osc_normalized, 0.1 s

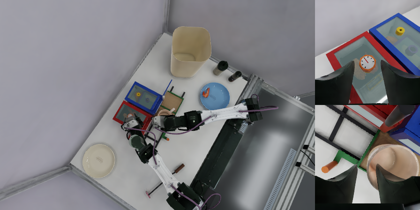R 392 32 101, 50 36 -79, 59 -81 1, 36. L 584 108 149, 83 -51 -22, -52 -85 0, 53. Camera 405 95 986, 10 -15 -98, -84 -54 0

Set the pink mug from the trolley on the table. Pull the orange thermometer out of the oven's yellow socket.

[0.000, 0.000, 0.000, 0.000, 0.000, 0.000, 0.17, 0.000, 0.000, 0.000, 0.000, 0.000, 0.000, -0.21]
